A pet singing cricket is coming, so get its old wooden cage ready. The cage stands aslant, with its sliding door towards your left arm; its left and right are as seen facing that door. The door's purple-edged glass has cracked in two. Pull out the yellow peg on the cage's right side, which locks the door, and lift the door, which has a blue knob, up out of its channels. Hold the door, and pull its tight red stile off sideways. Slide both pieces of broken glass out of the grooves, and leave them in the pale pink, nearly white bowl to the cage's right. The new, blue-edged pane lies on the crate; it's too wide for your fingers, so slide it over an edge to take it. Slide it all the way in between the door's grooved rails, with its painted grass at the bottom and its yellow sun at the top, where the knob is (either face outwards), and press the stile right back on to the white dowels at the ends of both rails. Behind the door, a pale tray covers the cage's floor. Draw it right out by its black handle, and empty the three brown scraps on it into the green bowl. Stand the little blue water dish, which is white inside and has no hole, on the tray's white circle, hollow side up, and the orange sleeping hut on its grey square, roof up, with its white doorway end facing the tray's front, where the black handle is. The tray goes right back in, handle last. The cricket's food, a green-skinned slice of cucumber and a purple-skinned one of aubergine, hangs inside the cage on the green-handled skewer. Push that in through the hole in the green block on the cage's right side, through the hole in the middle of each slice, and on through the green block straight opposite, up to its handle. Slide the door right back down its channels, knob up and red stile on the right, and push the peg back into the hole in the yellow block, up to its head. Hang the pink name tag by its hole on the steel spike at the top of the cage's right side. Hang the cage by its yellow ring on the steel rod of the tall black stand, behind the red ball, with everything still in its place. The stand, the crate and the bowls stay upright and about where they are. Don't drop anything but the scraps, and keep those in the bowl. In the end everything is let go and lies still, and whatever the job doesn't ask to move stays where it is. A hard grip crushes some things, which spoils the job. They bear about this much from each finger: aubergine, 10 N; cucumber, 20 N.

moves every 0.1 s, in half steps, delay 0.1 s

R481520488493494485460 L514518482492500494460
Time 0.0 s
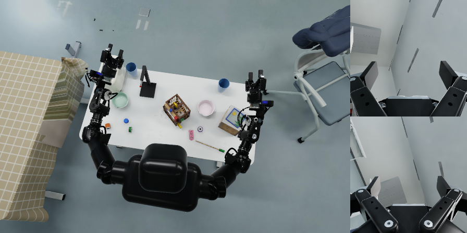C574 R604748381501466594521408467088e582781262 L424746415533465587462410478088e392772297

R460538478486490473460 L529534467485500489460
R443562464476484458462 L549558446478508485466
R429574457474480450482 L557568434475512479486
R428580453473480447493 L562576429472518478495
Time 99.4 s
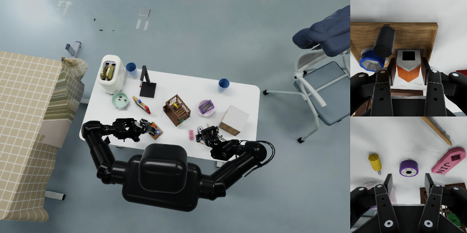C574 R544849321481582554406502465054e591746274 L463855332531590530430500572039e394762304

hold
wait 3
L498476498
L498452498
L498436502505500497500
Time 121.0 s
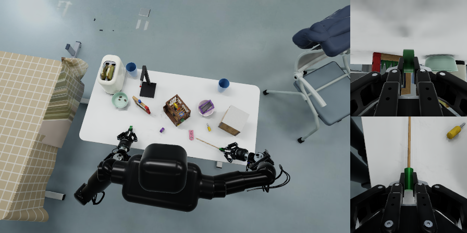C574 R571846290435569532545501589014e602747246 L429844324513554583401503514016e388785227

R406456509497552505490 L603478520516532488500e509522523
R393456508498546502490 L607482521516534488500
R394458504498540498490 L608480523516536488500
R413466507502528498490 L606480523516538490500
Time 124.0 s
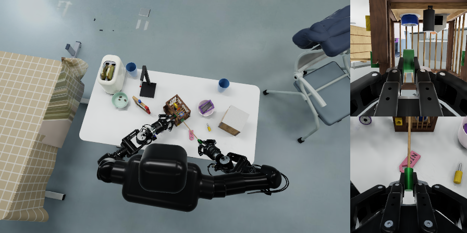C574 R537835302455571555578501563014e603744246 L501834344576526559439501579016e406801266

R499502504 L507500505e499496515
Le494496510
hold
hold
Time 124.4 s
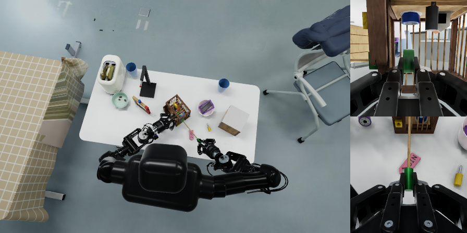C574 R537835303455571555578500563014e602746247 L502834344576526559439501579016e407801268

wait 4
R491500514 L500500500500500498500
R480500529
R477498532
R481498525
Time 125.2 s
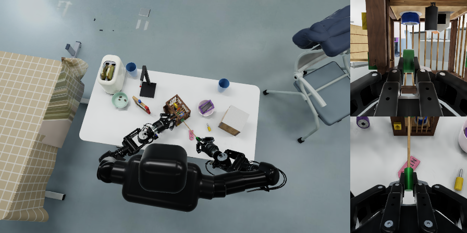C574 R534836307456571555578500563014e602747249 L502834344576526559439501579016e407801268

R486498520
R488498517 Le491494512
R488498517 Le491492514
R486498518
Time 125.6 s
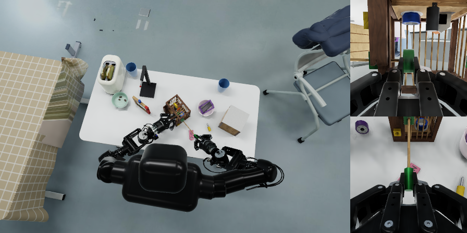C574 R531836311456571555578500563014e600750253 L502834344577526559439501579016e407800269

R483498522
R480498527
R488498517
R495498505
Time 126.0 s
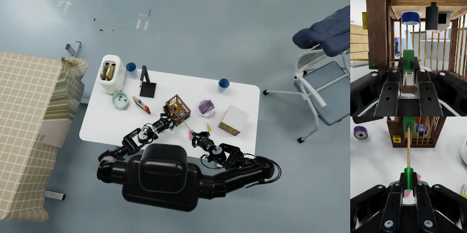C574 R528836314455571555578500563014e600751256 L502834344577526559439501579016e406800270

hold
hold
hold
L498500500500500500514
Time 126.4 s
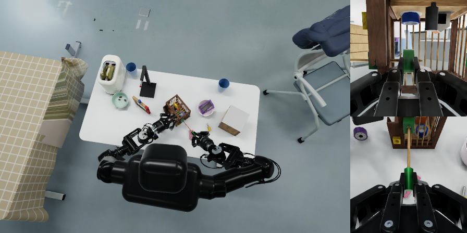C574 R528836314456571555578500563014e599751256 L502834344577526559439501579016e406800270

L500500500500500500514
L500500500500500500509
hold
L482500484
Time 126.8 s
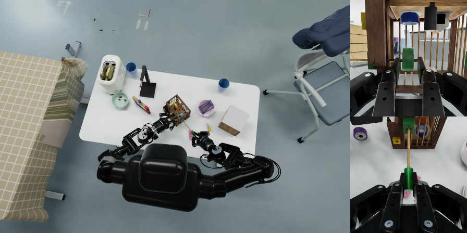C574 R528836314456571555578500563014e599751256 L501834344577525559439501579029e404799269

L462500470
L446504459
L443504456
L435508459493490504500
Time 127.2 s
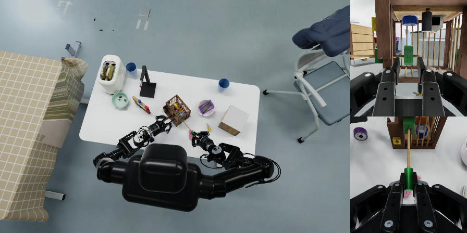C574 R528835314456571555578500563014e599751256 L491834337576526560438501578029e396797263

L428512463485484507500e449476458
L412516463473476518500e444466460
L397520462463472529500
L401514463464480533500
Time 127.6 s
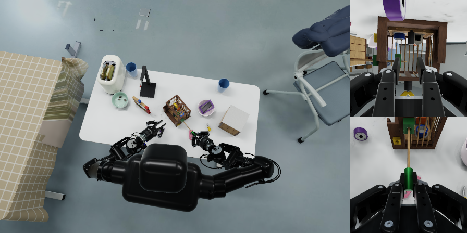C574 R528835314456571555578500563014e599751256 L473838330559550563425506565029e387791256

L406510466467488536505
L427506476477494532500
L451500484486498522500
L476500493492500510500
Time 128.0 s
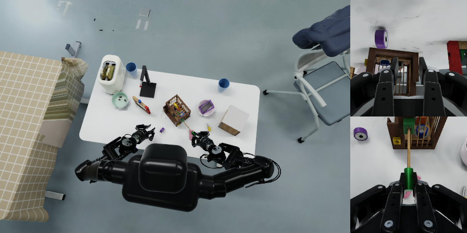C574 R528835314456571555578500563014e599751256 L460840325545569556421501562033e382787255

L492498500e491488514
Le492492512
hold
hold
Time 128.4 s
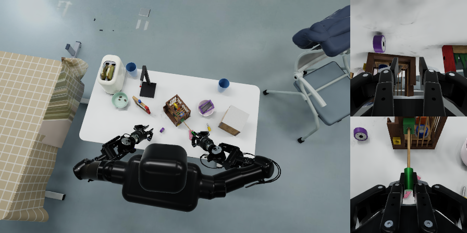C574 R528835314456571555578500563014e599751256 L459839325544571555421501562033e381787256

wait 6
L520506489
L542512478
L565516469
L569518468e544536504
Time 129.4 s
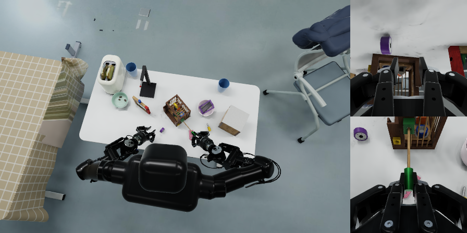C574 R528835314456571555578500563014e599751256 L468842321543571556421500561033e386791256

L558530483e540530511
L544538502
L526538517
L520534518
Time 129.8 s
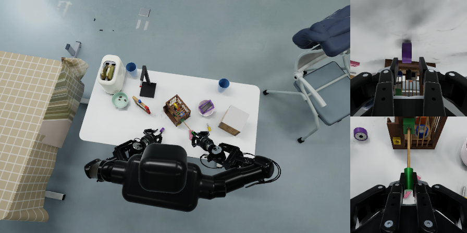C574 R528835314456571555578500563014e599751256 L475848321544571555421501562033e392795258

L511522514
L508512506
L507506503502500500495
L504502501502500500495
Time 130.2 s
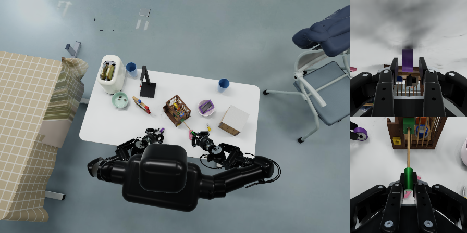C574 R528835314456571555578500563014e599751256 L476852323544570556421500562031e394797259

L502500500500500500495
L500500500500500500495
L502500502500500500495
L502500502500500500495
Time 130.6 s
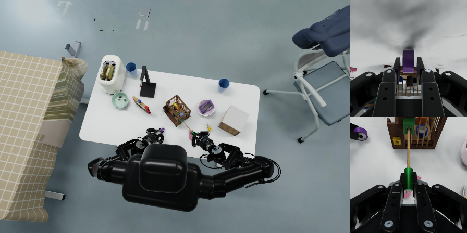C574 R528835314456571555578500563014e599751256 L476852323544570556421500562025e395797259

L500500500500500500495
L500500500500500500495
L500500500500500500495
L500500500500500500495
